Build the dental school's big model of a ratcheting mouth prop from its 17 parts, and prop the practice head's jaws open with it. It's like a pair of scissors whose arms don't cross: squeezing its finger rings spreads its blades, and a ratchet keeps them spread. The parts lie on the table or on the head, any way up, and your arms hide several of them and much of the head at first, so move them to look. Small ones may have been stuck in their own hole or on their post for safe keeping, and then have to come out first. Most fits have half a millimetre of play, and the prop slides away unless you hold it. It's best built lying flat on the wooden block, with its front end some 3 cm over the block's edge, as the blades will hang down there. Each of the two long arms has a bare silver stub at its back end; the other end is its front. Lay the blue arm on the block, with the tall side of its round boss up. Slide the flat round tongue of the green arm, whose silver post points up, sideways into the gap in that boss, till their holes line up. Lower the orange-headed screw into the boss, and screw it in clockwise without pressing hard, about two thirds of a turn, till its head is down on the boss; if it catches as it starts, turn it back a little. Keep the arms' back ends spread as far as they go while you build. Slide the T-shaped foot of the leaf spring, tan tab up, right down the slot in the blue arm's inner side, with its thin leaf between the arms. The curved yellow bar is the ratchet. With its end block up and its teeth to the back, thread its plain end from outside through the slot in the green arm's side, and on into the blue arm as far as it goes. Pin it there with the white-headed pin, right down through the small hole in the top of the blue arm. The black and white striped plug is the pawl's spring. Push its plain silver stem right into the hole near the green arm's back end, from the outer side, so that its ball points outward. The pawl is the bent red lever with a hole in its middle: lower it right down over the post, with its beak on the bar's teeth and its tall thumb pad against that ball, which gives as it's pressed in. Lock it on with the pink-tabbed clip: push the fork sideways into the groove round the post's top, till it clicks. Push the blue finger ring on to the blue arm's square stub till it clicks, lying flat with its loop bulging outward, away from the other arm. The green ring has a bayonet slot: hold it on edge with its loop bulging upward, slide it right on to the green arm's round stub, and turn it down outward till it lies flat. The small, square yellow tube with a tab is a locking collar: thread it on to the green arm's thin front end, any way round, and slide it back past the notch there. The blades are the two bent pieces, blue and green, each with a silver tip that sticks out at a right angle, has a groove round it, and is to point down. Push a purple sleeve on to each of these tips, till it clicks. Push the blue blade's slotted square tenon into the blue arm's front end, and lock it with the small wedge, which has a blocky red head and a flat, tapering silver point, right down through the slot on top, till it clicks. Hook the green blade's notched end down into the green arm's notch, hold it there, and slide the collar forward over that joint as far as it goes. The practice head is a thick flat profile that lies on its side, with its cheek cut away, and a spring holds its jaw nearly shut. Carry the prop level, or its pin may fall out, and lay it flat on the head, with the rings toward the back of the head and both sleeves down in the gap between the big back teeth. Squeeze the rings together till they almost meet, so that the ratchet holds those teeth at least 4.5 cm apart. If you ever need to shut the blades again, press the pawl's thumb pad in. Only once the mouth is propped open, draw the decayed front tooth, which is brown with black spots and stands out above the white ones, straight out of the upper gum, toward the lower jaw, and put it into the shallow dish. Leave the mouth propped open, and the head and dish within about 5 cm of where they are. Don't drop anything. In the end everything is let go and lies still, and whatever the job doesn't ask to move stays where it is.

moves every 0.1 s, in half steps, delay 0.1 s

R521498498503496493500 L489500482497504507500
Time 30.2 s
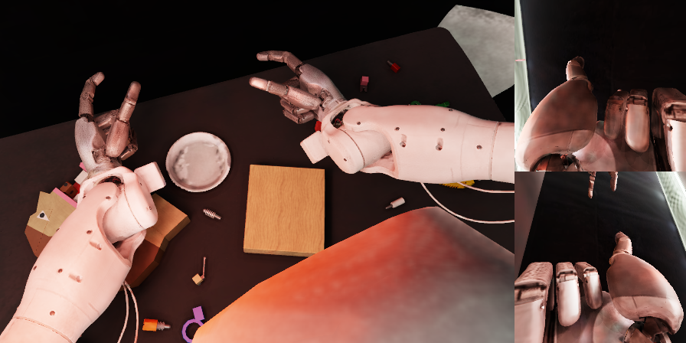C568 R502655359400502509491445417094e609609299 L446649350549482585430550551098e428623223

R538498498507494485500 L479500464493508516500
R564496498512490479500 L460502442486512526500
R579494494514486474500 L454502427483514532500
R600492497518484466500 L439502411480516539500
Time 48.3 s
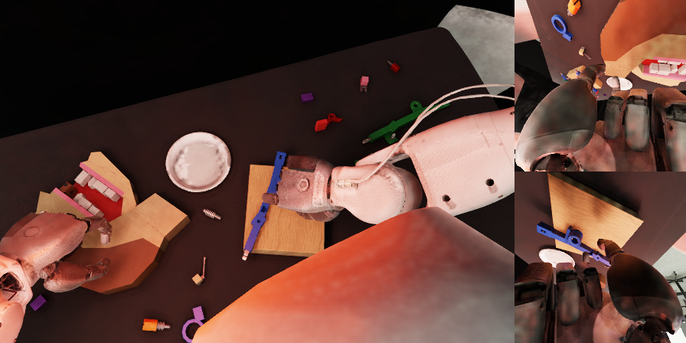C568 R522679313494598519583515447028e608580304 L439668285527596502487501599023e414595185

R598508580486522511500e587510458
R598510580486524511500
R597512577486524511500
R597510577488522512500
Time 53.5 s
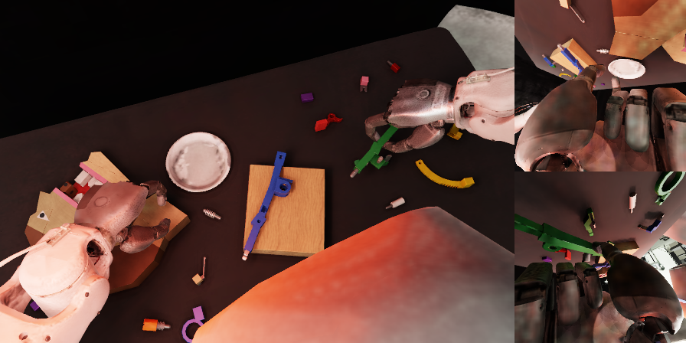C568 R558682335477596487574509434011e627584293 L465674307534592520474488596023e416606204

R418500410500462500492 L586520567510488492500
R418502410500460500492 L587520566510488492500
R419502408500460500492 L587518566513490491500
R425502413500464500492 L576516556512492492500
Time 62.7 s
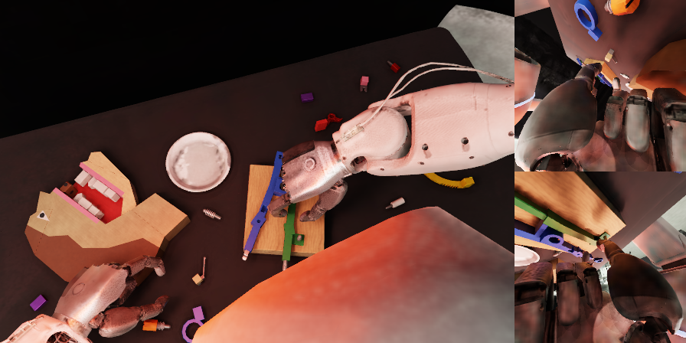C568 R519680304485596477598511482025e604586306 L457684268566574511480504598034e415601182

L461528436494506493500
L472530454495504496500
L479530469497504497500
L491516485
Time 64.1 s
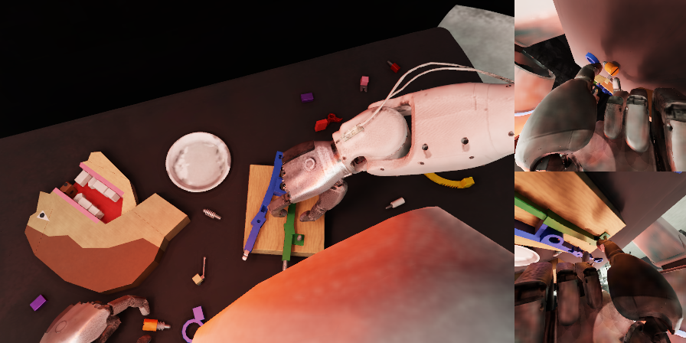C568 R519680304485596477598511482025e604586306 L452696257570572505485508599034e416603183

L504512500
L504508500
L504510502
L502506501500500500465
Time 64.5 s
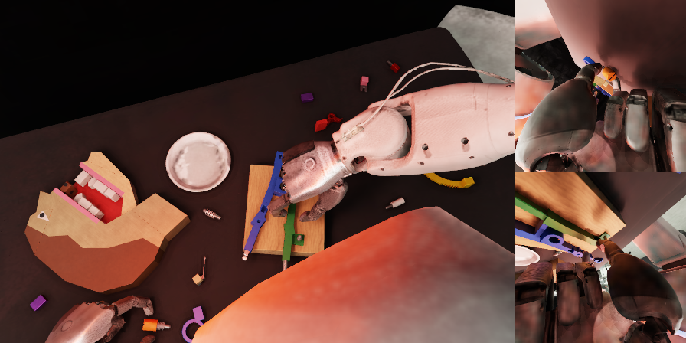C568 R519680304485596477598511482025e604586306 L452699257570572505485508599034e416605184

L502502501500500500465
L500500500500500500487
L500500500500500500487
L500500500500500500487
L500488500
L500476500
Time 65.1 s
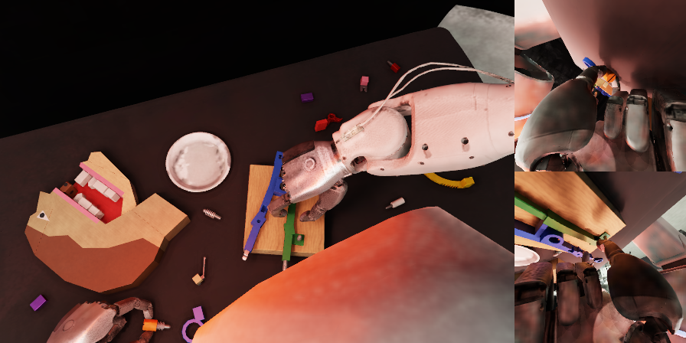C568 R519680304485596477598511482025e604586306 L453698257570571504486508599017e416605184

L497484501
L497484501
L500476500
L498472499
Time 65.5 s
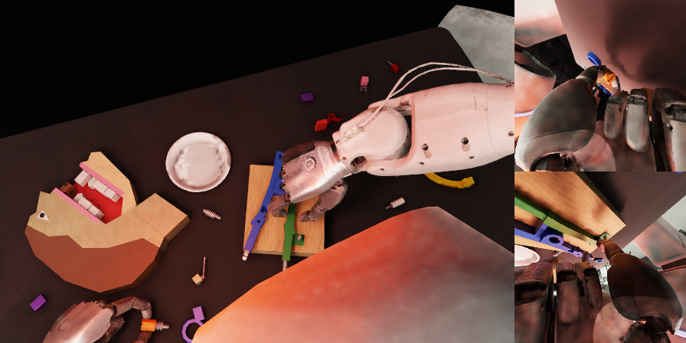C568 R519680304485596477598511482025e604586306 L453694257570571505486508599017e416602182

L498484499
hold
hold
hold
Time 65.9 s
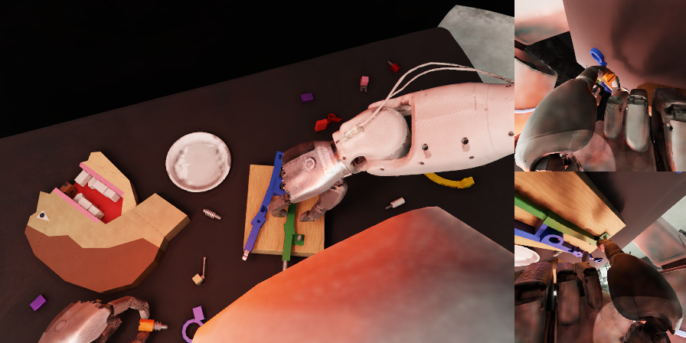C568 R519680304485596477598511482025e603585306 L453692257570571505486508599017e416601180

R488496512498508495500
R475492522498516490500
R457490536497526483500
R447492544495534478500
R441496548494538475500
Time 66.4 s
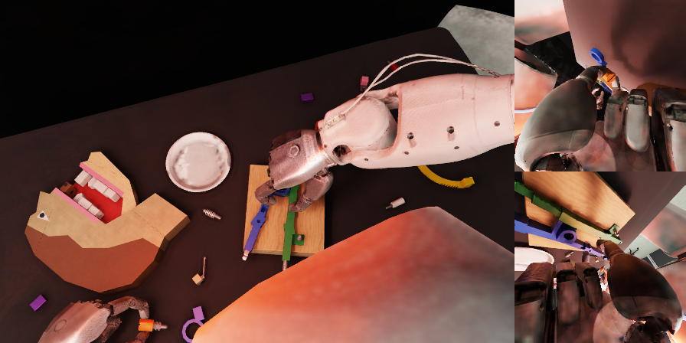C568 R511679311493597476593498463025e597585307 L453692257570571505486508599017e416601180

R437502551494540475500
R439518547493536477500
R445532543495534478500
R457528531495526482500
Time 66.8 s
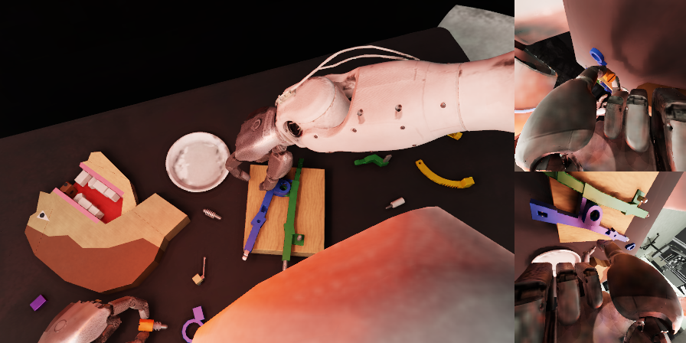C568 R498682322503596472576480438025e584588308 L453692257570571505486508599017e416601180

R466522522495518487500
R482512511499510493500
R496504500
hold
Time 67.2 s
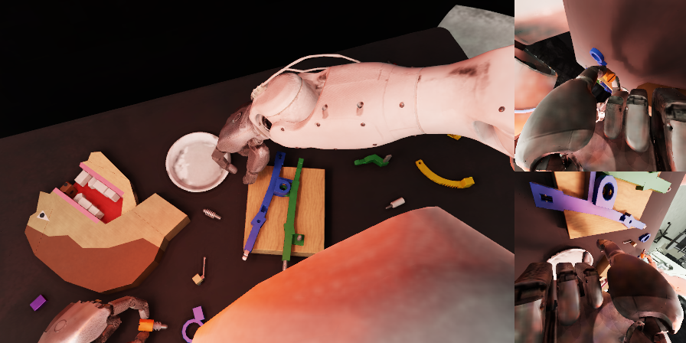C568 R494684325506595470570475433025e576591308 L453692257570571505486508599016e415600180

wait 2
L511494514505504509490
L523486526509508515490
L538474542515512524490
L549468551521516531490
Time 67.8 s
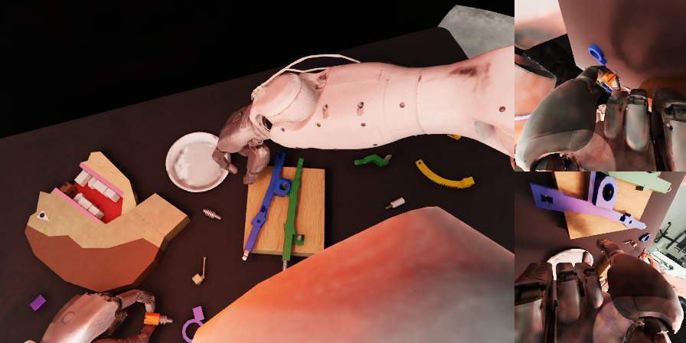C568 R494684325506595470570475433025e576591308 L459688263559581506493498600016e415600182

L558460561526520536490
L564456567526522540490
L567454570525524542490
L568456568526524540490
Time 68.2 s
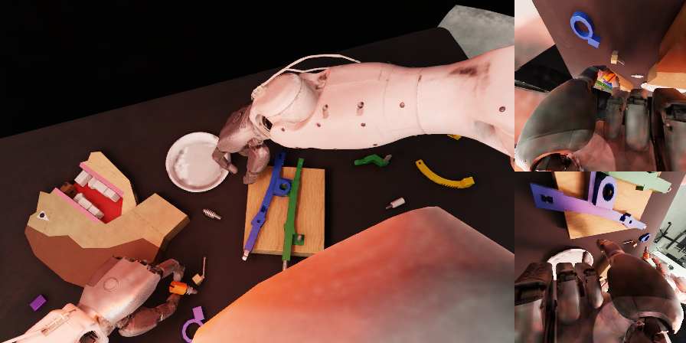C568 R494684325506595470570475433025e576591308 L470680276536592513510482598016e415602187

L570456569526522540490
L570456569527522541490
L570454569527524541490
L570456569526524540490
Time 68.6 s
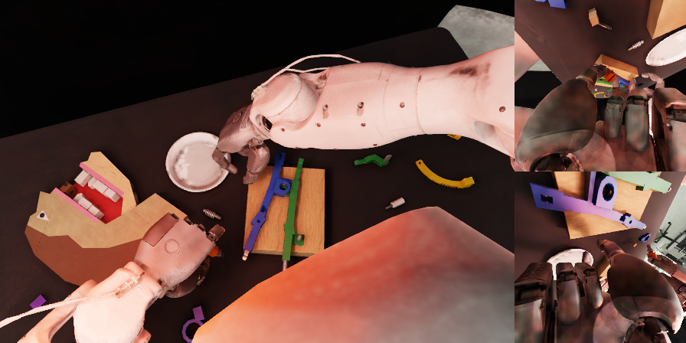C568 R494684325506595470570475433025e576591308 L486670293506595530537470588016e416607203

L572456570526524540490
L572456568526524540490
L570456565526522540490e530464623
L568458564524522539490e537426631
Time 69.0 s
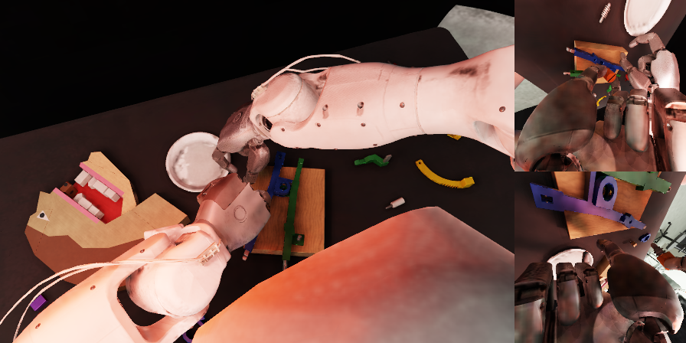C568 R494684325506595470570475433025e576591308 L499662305487588546558469575016e421606222

L554466555522520534490
L546476543518516528490
L535506534512512521490
L530528527510510516490
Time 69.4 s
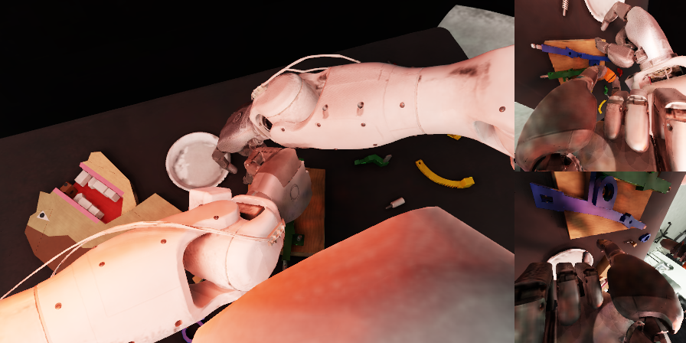C568 R494684325506595470570475433025e576591308 L508658316475577559572474564016e429595242

L527552523509510515490
L527566523509510515490
L518560513505506509490
L510548502
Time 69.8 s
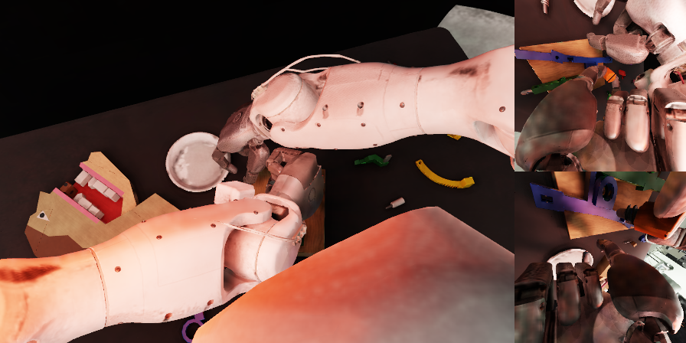C568 R494684325506595470570475433025e576591308 L513670320472570565578477558016e438592251

L504526500e521492516
L503508499e514484513
hold
hold
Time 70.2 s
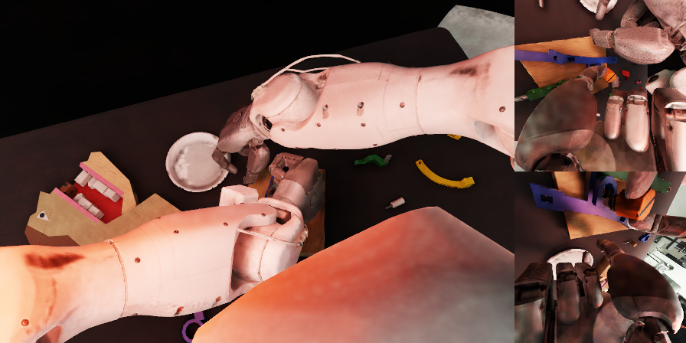C568 R494684325506595470570475433025e576591308 L513673320472570565578478558016e441591254

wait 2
L501502498495500498490
L503502499489500495490
L502502501487500494490e511470509
L501504498486500492490e515464511
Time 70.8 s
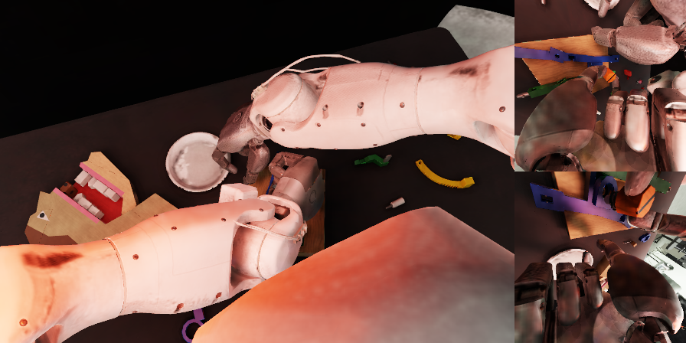C568 R494684325506595470570475433025e576591308 L513674320474575560577479560016e442590254

L503502499486502492490
L501504498485500493490
L500502500485500493490
L503502499486500492490e506482505
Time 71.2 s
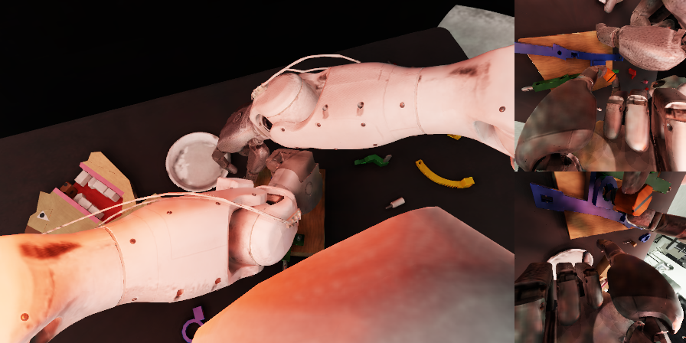C568 R494684325506595470570475433025e576591308 L514674320479583551576481562016e443585255

L502500501492500494490e508482506
L502500501
hold
hold
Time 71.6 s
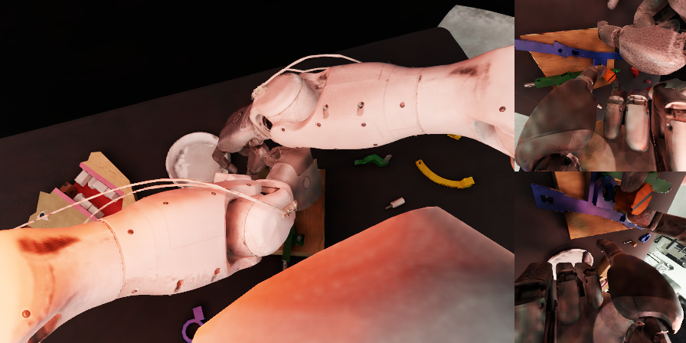C568 R494684325506595470570475433025e576591308 L514674320481585550576481562016e444584256

hold
L500500500
L498498499
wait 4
L500504500
L500508500
L500508500
L503506499e512492508
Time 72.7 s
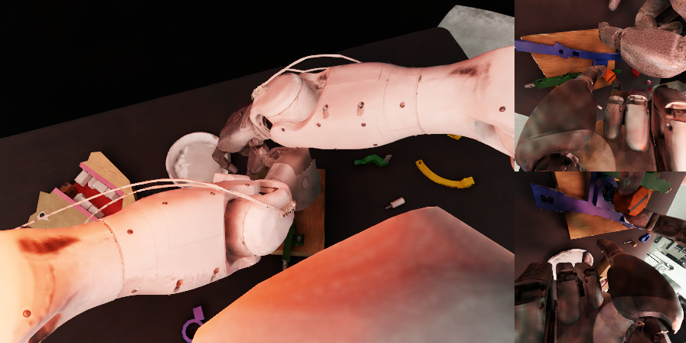C568 R494684325506595470570475433025e576591308 L514675320480585549576481562016e444584256

L502506501e514490508
L502506501499500502490
L500508500
L500508500
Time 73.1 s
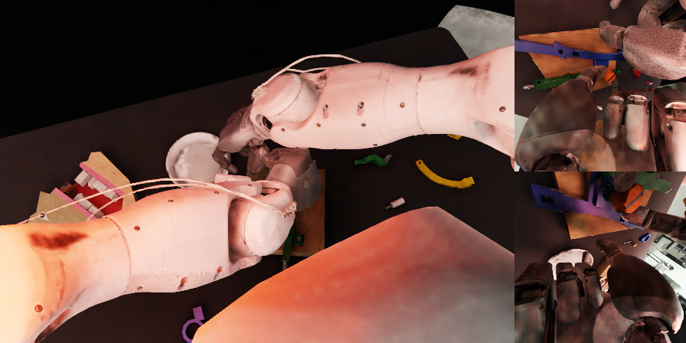C568 R494684325506595470570475433025e576591308 L514677320480585549576482562016e446583257

L500508500
L501508498
L501508498
L500508500
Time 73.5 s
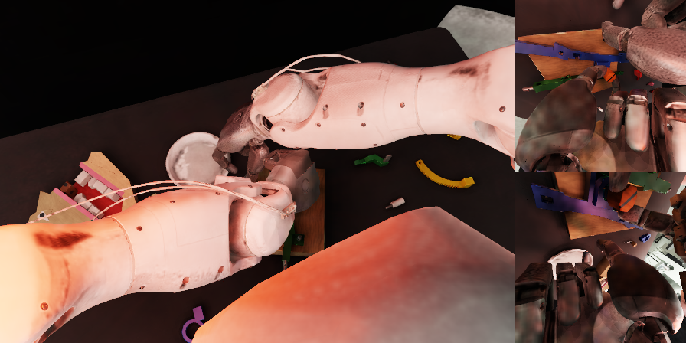C568 R494684325506595470570475433025e576591308 L514678320480585549576482562016e446584257

L500506500e508494506
Le509492504
hold
hold
